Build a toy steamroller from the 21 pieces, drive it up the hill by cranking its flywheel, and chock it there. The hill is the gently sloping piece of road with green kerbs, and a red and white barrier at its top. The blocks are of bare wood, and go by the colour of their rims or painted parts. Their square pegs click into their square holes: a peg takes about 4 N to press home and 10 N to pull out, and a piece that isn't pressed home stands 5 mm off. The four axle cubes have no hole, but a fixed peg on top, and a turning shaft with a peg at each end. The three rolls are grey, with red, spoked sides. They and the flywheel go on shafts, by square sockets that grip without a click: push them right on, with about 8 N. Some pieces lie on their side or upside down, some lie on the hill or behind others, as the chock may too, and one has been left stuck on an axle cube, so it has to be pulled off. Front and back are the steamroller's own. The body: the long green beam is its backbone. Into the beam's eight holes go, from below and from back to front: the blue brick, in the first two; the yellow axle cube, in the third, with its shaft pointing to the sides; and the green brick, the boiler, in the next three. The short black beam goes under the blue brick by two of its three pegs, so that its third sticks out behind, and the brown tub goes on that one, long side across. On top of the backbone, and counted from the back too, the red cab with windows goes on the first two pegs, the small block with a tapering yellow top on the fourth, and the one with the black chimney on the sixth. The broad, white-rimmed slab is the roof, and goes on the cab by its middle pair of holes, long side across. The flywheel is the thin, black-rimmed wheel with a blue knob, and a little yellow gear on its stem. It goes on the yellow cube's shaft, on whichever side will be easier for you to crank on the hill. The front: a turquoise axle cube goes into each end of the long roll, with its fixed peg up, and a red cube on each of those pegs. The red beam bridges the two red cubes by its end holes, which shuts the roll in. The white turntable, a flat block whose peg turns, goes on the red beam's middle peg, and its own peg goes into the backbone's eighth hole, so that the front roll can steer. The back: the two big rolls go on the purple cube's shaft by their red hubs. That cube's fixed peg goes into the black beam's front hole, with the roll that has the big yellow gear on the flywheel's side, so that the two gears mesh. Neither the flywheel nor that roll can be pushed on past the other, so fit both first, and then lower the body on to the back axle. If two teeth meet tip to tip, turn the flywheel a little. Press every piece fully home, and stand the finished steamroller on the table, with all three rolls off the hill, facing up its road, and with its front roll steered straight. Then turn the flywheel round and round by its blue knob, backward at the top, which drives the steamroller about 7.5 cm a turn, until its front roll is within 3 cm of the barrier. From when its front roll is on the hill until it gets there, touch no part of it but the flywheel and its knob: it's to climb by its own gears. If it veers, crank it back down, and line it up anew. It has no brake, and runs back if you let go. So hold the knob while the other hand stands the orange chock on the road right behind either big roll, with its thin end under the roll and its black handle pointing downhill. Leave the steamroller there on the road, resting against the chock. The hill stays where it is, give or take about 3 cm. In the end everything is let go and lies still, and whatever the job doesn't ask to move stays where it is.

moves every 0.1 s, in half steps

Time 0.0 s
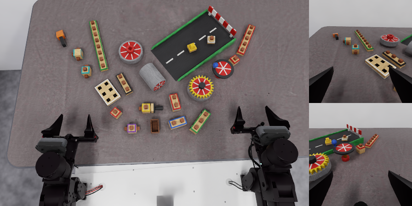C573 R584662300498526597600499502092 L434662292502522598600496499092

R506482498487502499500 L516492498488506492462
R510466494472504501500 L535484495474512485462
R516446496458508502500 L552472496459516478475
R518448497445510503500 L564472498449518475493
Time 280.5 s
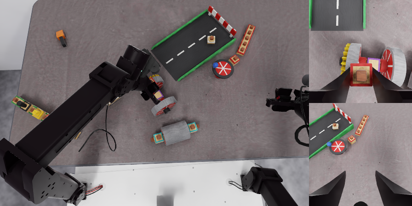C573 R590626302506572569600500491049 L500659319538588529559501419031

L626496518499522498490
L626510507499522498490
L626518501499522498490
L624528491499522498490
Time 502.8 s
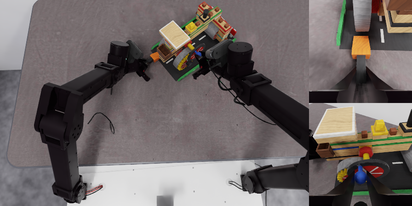C573 R538656348450552569581500558019 L494687356559565548562501422014

L519506505
L516506508
L514504507
L513504506
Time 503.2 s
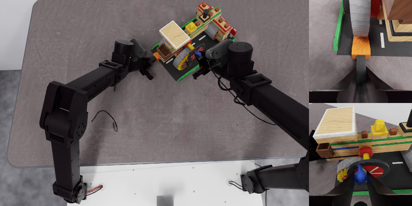C573 R538656348450552569581500558019 L497688358559565548562501422014

L513502506
L512504504
L512504502
L510502503
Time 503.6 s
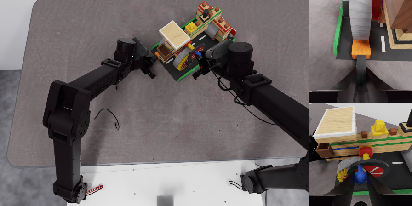C573 R538656348450552569581500558019 L498688359559565548562501422014

L510502503
L510502503
L509502501
L506502500
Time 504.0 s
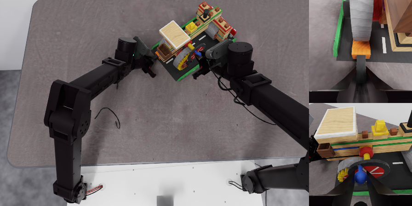C573 R538656348450552569581500558019 L499688360559566548563501422014

L506500500
L508500499
L506500498
L506500498
L506500498
L506500498
L504500498
L504500498
L503500497
L503500497
L503500497
L503500497
L503500497
L503500497499500498514
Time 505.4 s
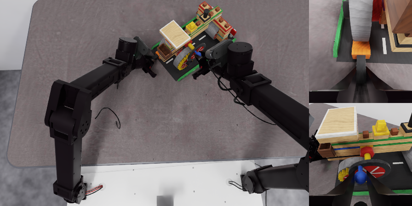C573 R538656348450552569581500559019 L499688360558565548563501422014

L503500497499500498514
L499500498499500498512
L483502507
L483502507
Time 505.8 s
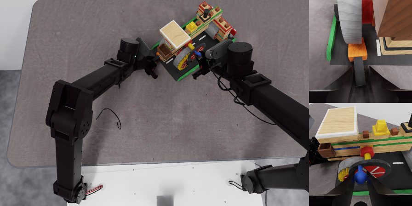C573 R538656348450552569581500559019 L502688359561564547561500421026

L489502505
L494502502
L497500503
hold
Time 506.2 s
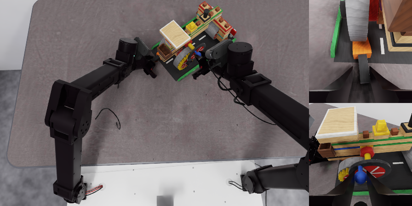C573 R538656348450552569581500559019 L500688359559565548562500422026

hold
hold
R500500500499500498522 L498500501501500502509
R500500500499500498522 L500500500501500502509
R500500500502500499518 L500498500500500500506
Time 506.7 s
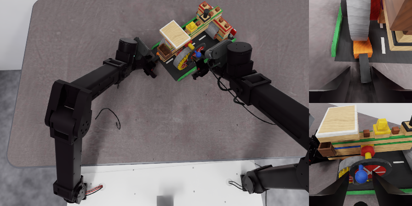C573 R538657348450553569581500559039 L500689360559565548563501422035

hold
R499496503
R499494503
R501496502
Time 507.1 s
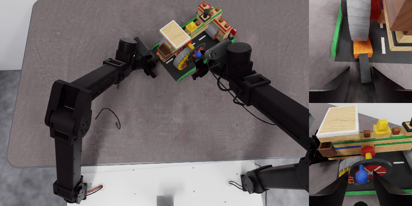C573 R538657348450552569581500559040 L500689360559565548563501422035

hold
hold
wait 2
R515482479 L490480491
R531466459 L477462481
